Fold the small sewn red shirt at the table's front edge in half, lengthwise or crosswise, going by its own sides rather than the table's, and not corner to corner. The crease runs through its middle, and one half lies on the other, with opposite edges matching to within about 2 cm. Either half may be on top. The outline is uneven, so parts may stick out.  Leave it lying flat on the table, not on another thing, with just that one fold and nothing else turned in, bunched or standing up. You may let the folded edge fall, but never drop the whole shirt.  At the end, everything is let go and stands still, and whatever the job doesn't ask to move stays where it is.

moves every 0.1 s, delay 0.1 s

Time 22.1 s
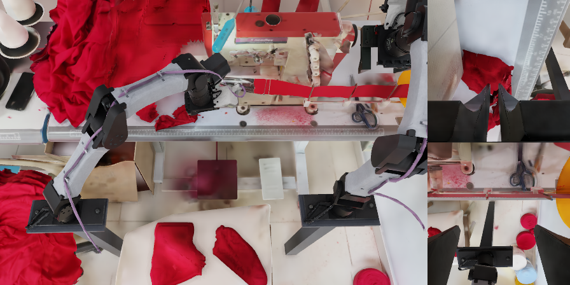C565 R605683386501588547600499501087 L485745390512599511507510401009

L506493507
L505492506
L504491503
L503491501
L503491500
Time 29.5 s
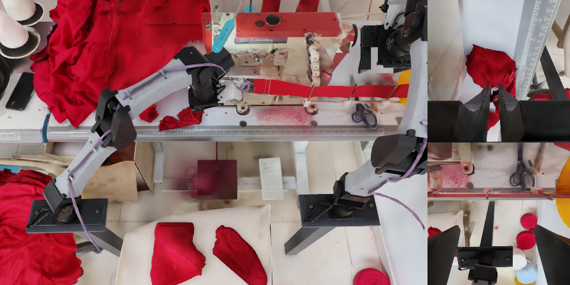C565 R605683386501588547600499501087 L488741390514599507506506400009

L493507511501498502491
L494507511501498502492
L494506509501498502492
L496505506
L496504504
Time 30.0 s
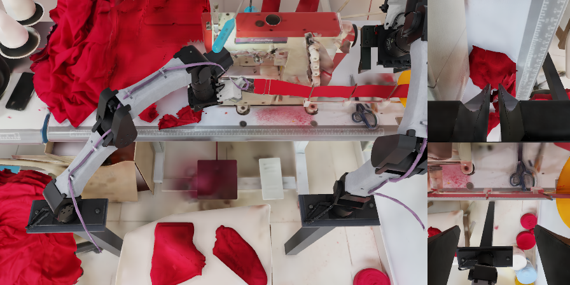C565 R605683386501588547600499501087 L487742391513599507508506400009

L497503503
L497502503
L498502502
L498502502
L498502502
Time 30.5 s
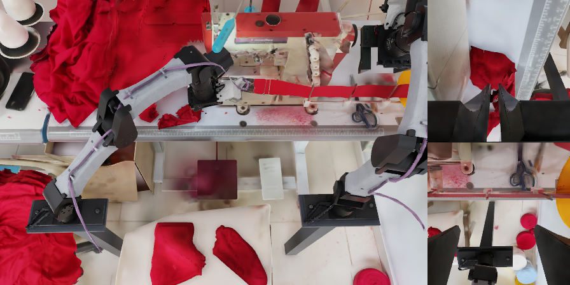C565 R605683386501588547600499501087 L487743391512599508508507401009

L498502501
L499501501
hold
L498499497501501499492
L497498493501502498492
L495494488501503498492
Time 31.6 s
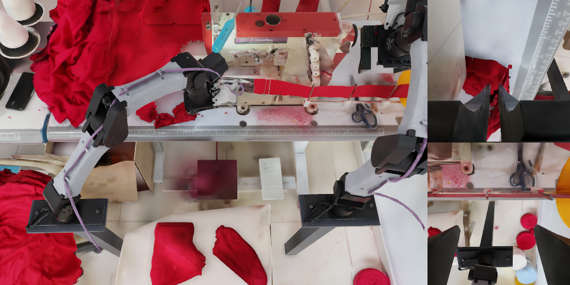C565 R605683386501588547600499501087 L484747391513599510509508401009

L508492492500504499491
L508491495500503499491
L509491497
L509493500500502499491
L509493501
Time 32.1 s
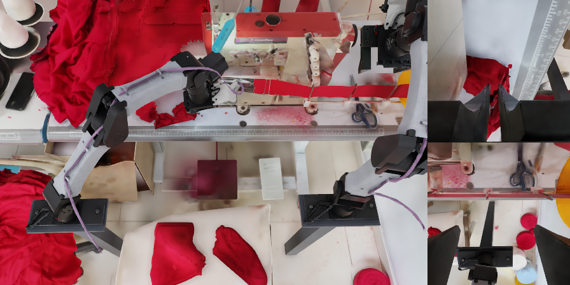C565 R605683386501588547600499501087 L484747392512599509509508401009

L510493502500502499491
L510493499
L510493500501502498491
L509493499501502497491
L508493500502502497491
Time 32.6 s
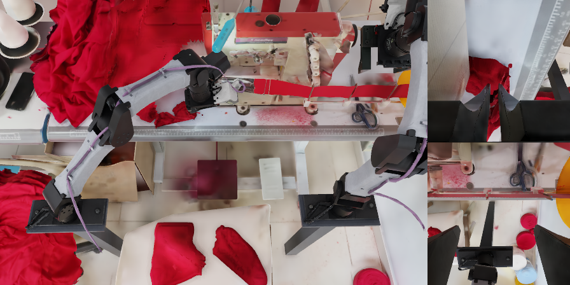C565 R605683386501588547600499501087 L484746392510599508509507401009

L508493499502502497491
L508493499501502497491
L508493499501502497491
L507493499501502497491
L509488496503509495491
L511482493505517492491
L508474484508519492491
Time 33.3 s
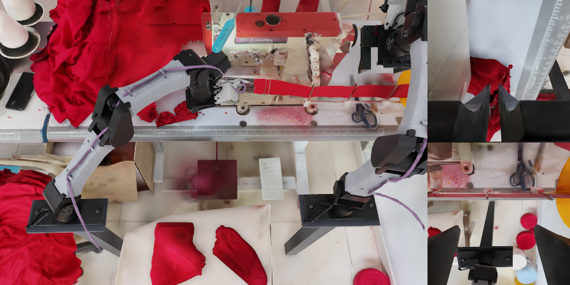C565 R605683386501588547600499501087 L485746393513599509506508401009

L504467475509519492491
L499464463511511495491
L498464453512505497491
L496474460509501499491
L493483459508498501491
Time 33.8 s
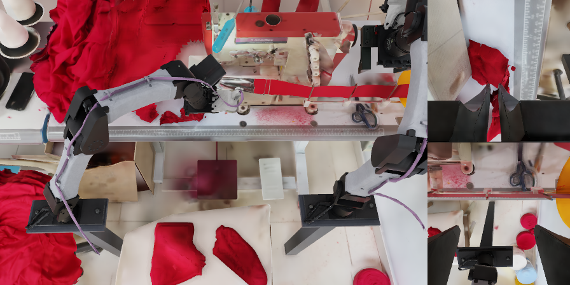C565 R605683386501588547600499501087 L488737385526594521492523403009

L491490458509495501491
L488493465507494502491
L489493460507495501492
L489494458508495501491
L487494465506495501492
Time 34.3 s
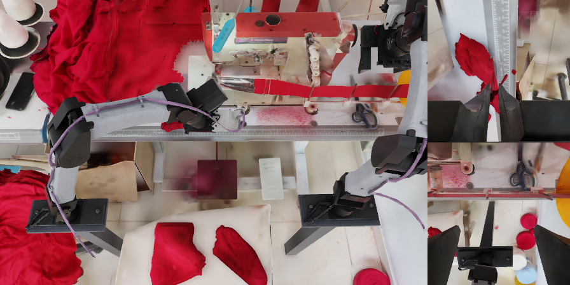C565 R605683386501588547600499501087 L488735372527591530493533406009

L489494464506496501492
L489494467506496500492
L488495468506496500492
L490494476505496500492
L489494480505496500492
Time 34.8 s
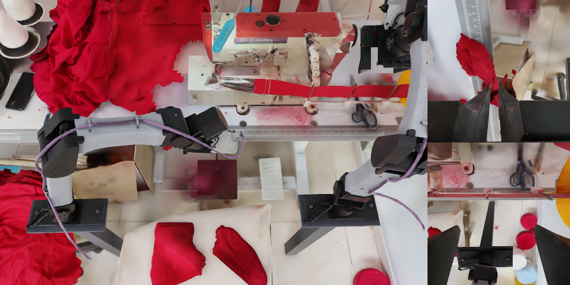C565 R605683386501588547600499501087 L487736359527590535493538408009

L489495482504496500492
L489495481504497500492
L490495482503497500492
L489494484503497500492
L489494486503498500492
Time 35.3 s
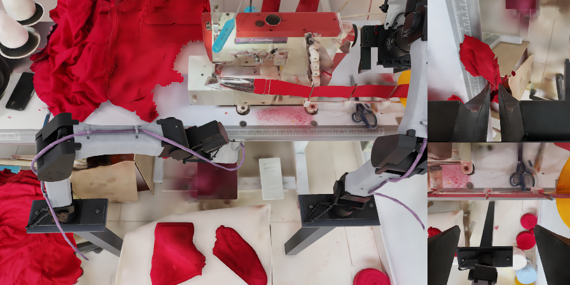C565 R605683386501588547600499501087 L487737354526589538495541409009

L489494486503498500492
L490494486503498500492
L491493488504498499492
L490492491504498499492
L490491495503498500492
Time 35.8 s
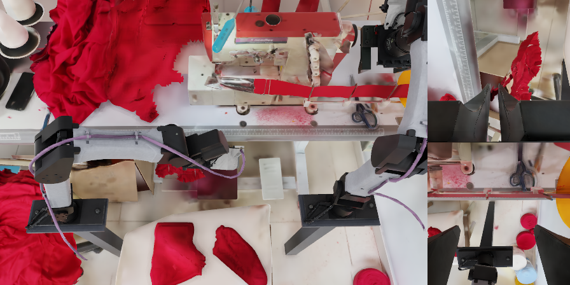C565 R605683386501588547600499501087 L487738350526588539496541409009

L490491497503498500492
L490491496503499500492
L490491496
L492493496
L494497498
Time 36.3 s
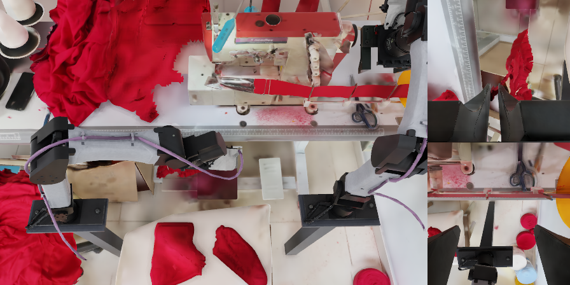C565 R605683386501588547600499501087 L485736349527587541497543410009

L496501499
L497502500
hold
hold
hold
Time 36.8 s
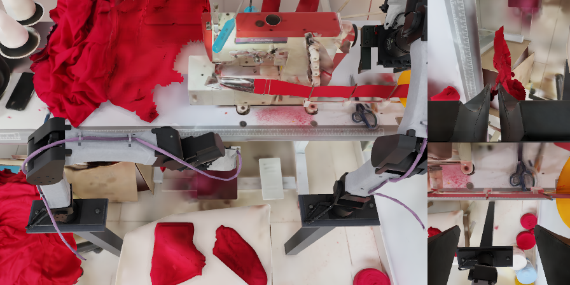C565 R605683386501588547600499501087 L484735349526587542498545410009

hold
hold
hold
hold
hold
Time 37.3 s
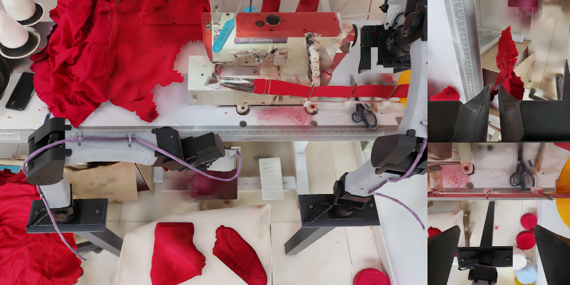C565 R605683386501588547600499501087 L484735349526587542498544410009

hold
hold
hold
hold
hold
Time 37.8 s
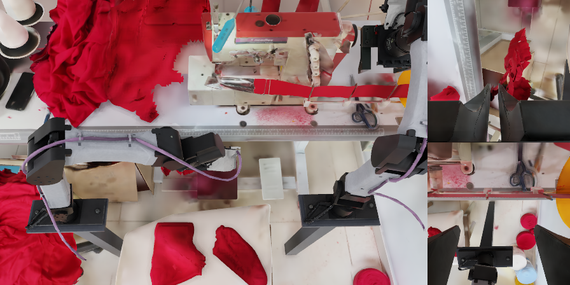C565 R605683386501588547600499501087 L484735349526587542498544410009

hold
hold
hold
hold
hold
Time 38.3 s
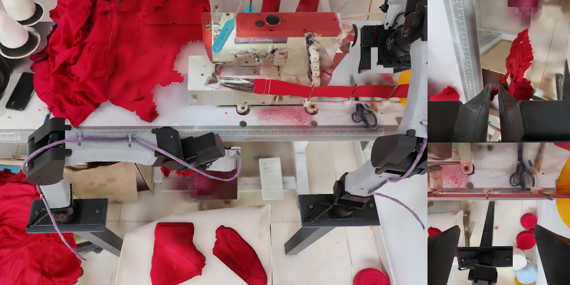C565 R605683386501588547600499501087 L484735349526587542497544410009

hold
hold
hold
hold
hold
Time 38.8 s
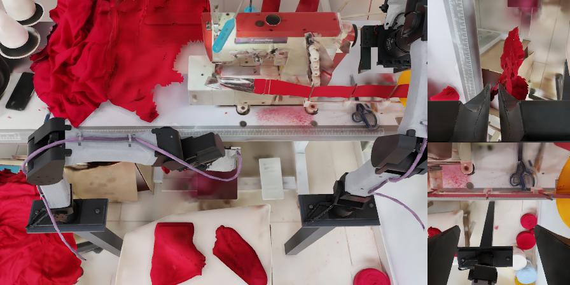C565 R605683386501588547600499501087 L484735349526587542497544410009

hold
hold
hold
hold
hold
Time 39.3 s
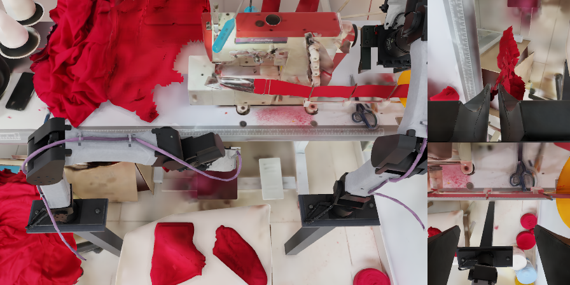C565 R605683386501588547600499501087 L484735349526587542497544410009

hold
hold
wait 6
L499500515500498501492
L499500530500496501492
L500499530500496501492
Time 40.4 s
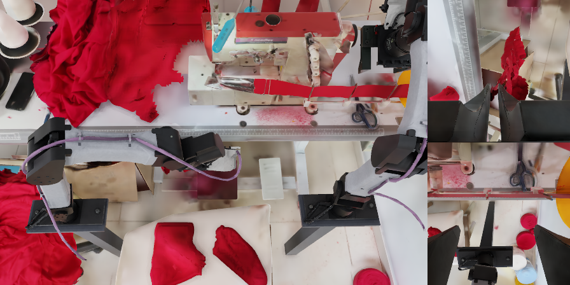C565 R605683386501588547600499501087 L484736350525587542498544410009

L503499536502497500492
L506498539504498500492
L507497533504499500492
L508496538508500499492
L509495542511500499492
